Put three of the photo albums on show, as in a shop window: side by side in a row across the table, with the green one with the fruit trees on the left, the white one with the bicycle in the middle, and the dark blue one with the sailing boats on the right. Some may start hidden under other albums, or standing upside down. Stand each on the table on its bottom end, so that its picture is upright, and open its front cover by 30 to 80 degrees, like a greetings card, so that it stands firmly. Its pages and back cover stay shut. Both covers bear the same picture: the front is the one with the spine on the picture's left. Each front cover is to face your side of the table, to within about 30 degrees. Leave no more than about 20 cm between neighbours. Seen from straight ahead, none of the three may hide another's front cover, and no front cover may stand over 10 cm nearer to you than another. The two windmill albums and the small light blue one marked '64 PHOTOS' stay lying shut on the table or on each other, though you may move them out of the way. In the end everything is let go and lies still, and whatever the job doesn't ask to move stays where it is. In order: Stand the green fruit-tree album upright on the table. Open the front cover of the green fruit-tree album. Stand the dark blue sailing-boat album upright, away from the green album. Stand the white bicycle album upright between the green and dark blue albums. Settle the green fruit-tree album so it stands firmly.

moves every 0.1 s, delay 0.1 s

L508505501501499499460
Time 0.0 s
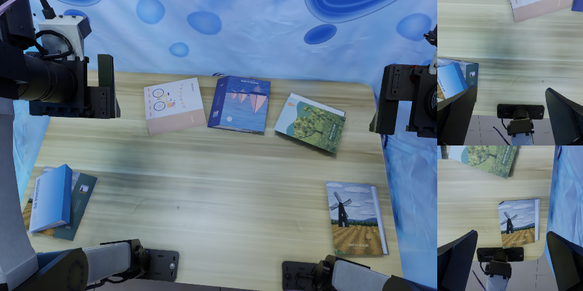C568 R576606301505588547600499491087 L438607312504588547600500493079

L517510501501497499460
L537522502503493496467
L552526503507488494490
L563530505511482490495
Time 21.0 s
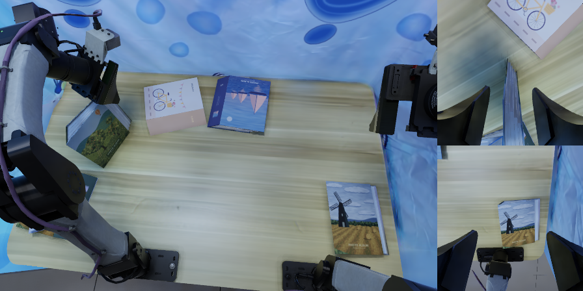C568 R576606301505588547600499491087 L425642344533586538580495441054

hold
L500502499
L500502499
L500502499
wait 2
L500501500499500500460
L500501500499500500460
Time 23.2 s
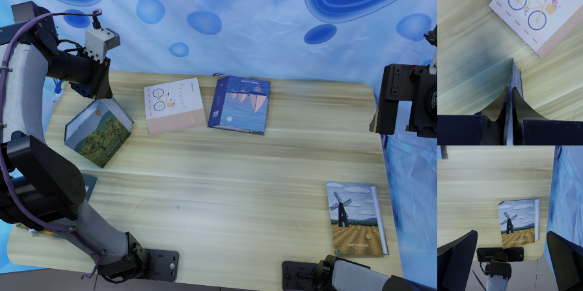C568 R576606301505588547600499491087 L425642344532587537580495441004

L522486472511501512497
L530480460516501516497
L531475456519500517497
L527470460525500519497
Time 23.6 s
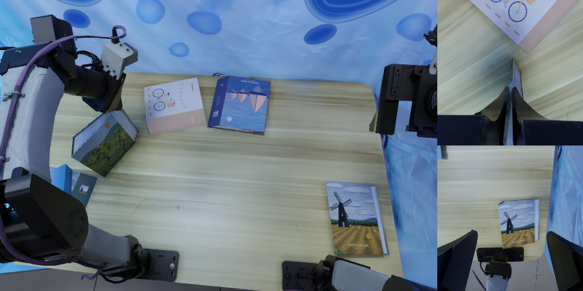C568 R576606301505588547600499491087 L438640328523588543576511436004

L523469463529499520497
L521476465529498520497
L520481464529497519497
L511484471527496515497
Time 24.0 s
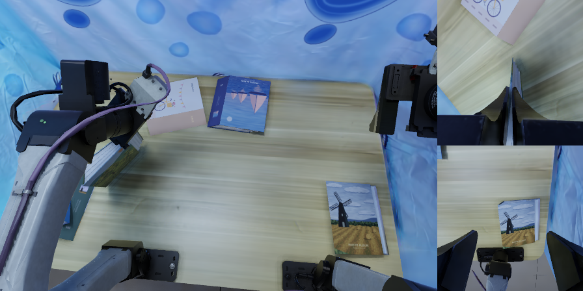C568 R576606301505588547600499491087 L451635311512580559566538435004

L504483478525494511497
L492481490522493505497
L485480497519493500497
L484480500516495497497
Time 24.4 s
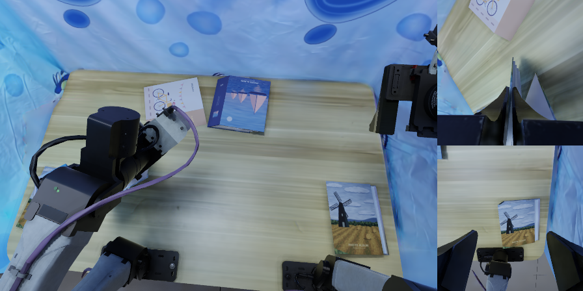C568 R576606301505588547600499491087 L452633303508572569564549440004

L485479501515498495497
L488482501513500494497
L492485500512503494497
L494488506507505494497
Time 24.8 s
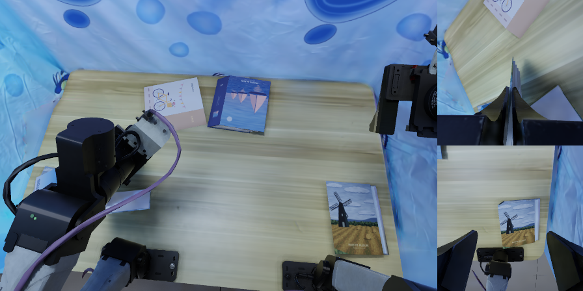C568 R576606301505588547600499491087 L446629302508566575570550449004

L494490512502506493497
L490492525494506491497
L490490537489507489497
L490493546486508487497
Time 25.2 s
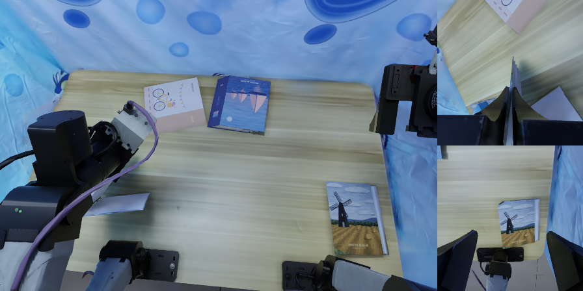C568 R576606301505588547600499491087 L440630308514576564576533444004

L491498547485508486497
L492507541484508485497
L492511536484507486497
L496514524488506488497
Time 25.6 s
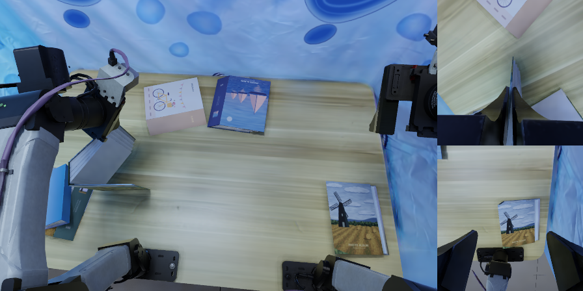C568 R576606301505588547600499491087 L435636324526586544578509438004

L499515514491505491497
L503509503496504494497
L504505500500503496497
L503501500502502497497
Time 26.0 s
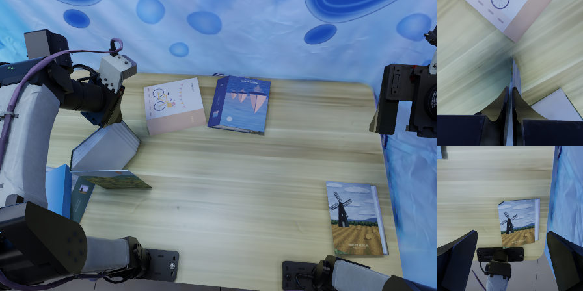C568 R576606301505588547600499491087 L435641326531588537577500436004

L502501500503502497497
L502501499502502498497
L502501499502502498497
L502501498502501498497
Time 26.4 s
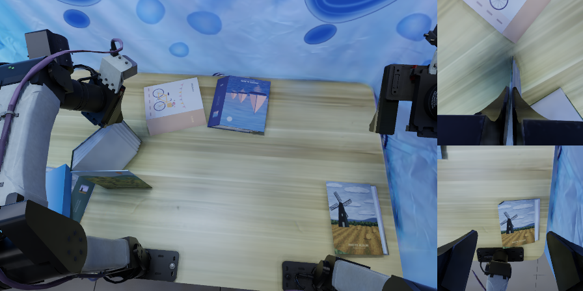C568 R576606301505588547600499491087 L435641326531587537576500435004

L502501498502501498497
L502501498502501498497
L502501499502501498497
L501501498
L500500497
L500499497
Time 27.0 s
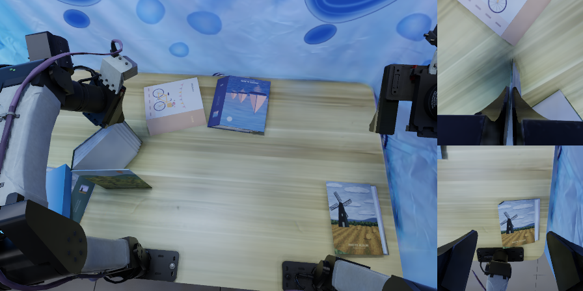C568 R576606301505588547600499491087 L435642326533586538576500435004

hold
hold
hold
R495505505503501502460 L500499499499500500539
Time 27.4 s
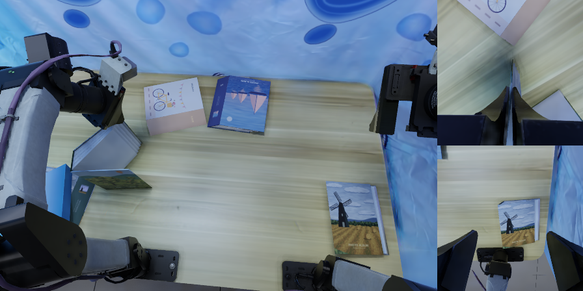C568 R576606301505588547600499491087 L435642326533586538576500435003

R491509511505501504460 L500499499499500500539
R478522522512506509461 L499497500499500500528
R465527532519510513483 L500495500
R452534538525517517490 L499483500
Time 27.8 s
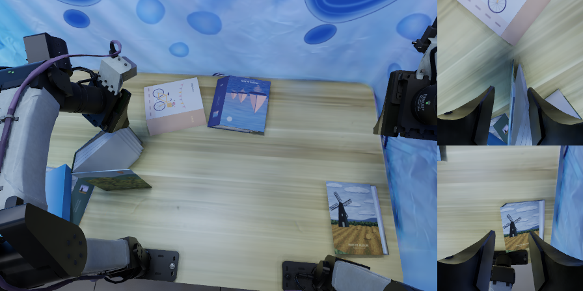C568 R571616303503588547599504487033 L435642325534586538576499435041

R449533546530523520500 L499471502
R449534549532529524500 L499457503501497501500
R452532550533534526500 L499453501500495502500
R457528549533537529500 L501456492497484502500
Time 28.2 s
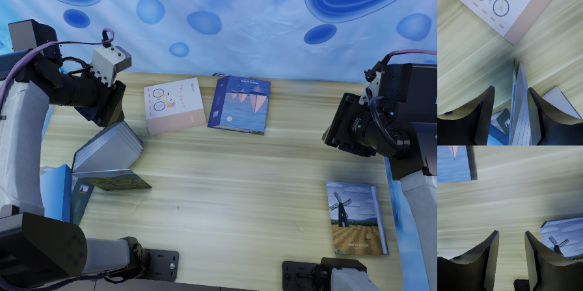C568 R551640310497579562590528468033 L435628327532585543577504436041

R459523548534538531500 L502459485494474503500
R462517546534537534500 L504462475493464501500
R464512544534536535500 L505457468494457500500
R467507540533535536500 L503456466496457500500
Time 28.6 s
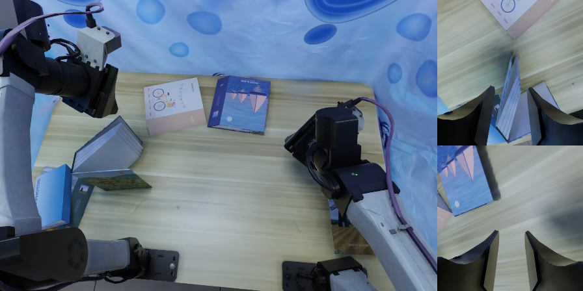C568 R537657315500565576567556452033 L437616320518587545592501461041

R469507537532533536500 L501460467497459499500
R472507532530532535500 L499475476497469499500
R475504528530531535500 L498487484497479500500
R477499524530530535500 L497493492498487501500
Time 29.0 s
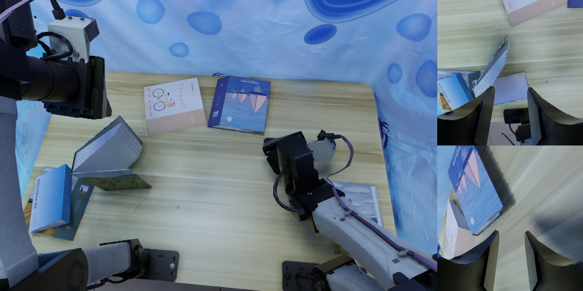C568 R528670319505555583542575448033 L438609313508588546599498486041

R479496520530530535500 L498493498500492501500
R486488516528527530500 L498492501502495502500
R493487511523522525500 L498492503502496502500
R502486506516516517500 L498492503503497502500
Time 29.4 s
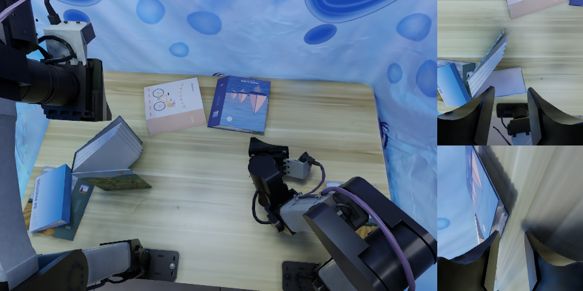C568 R520675322512539591511591459032 L438609311507589545599497490041

R506486504511511511500 L498492503503497502500
R506487503508508507500 L498494503502498502500
R505490501506506505500 L499496503
R504494500504504503500 L499498502
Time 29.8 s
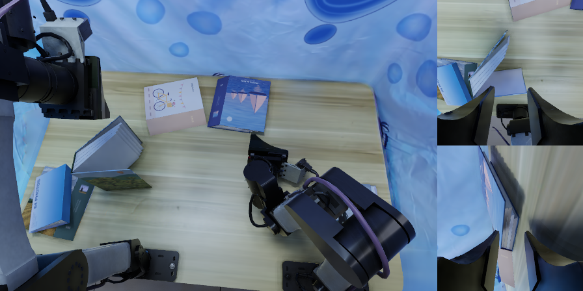C568 R520673324515534593501594465032 L438607312504588547600499492041

R504496499503503502500
R503498499502502501500 L500502501
R502499499 L500502501
L500502501
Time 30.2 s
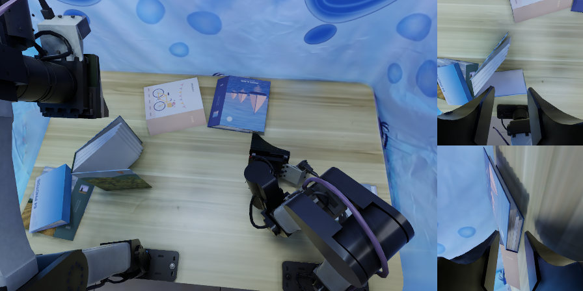C568 R521672324517532593498595468032 L438607312504588547600500493041

L500502501
L500502501
hold
hold
hold
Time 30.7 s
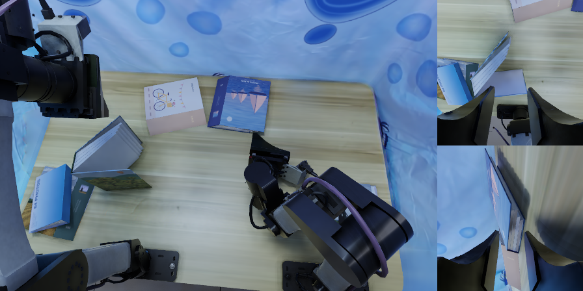C568 R521672324518532593498595468032 L438607312504588547600500493041

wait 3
R500502503500501500500
R499503506
R499504514501502501500
R498502522503503503500
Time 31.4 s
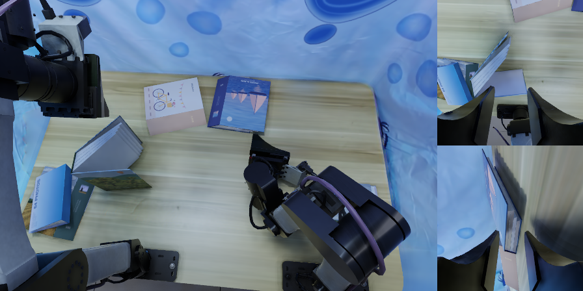C568 R521674324518533593500594466032 L438607312504588547600500493041

R498497528504503504500
R501494527504503503500
R503493522504502503500
R501495519503500502500
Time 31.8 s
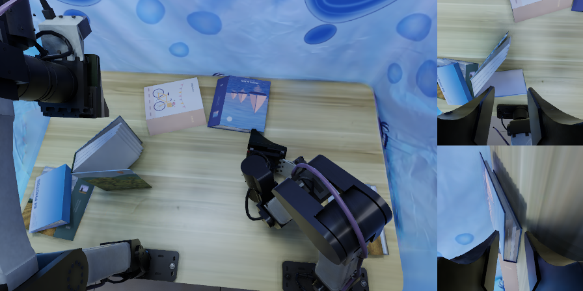C568 R521674330521531593497595469032 L438607312504588547600500493041

R500497516
R499496517
R498495517501497501500
R497496514501497501500
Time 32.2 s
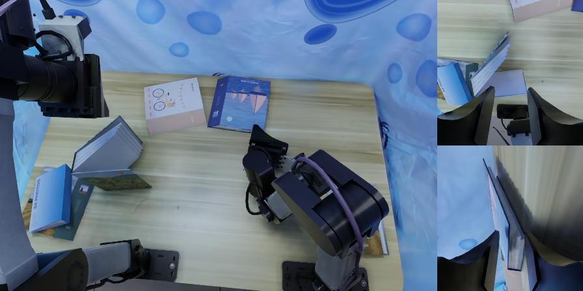C568 R522674333522530593495595470032 L438607312504588547600500493041

R497497514
R497499513
R498499512
R497499510
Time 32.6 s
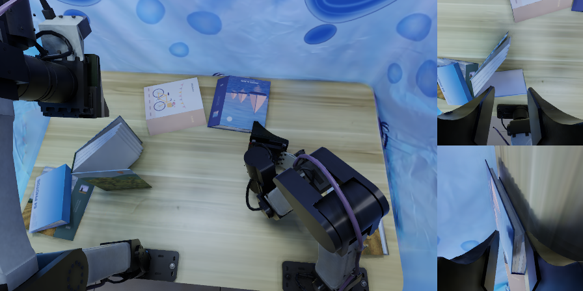C568 R522674335521530593494595470032 L438607312504588547600500493041

R497499508
R497498508
R497498508
R497498508
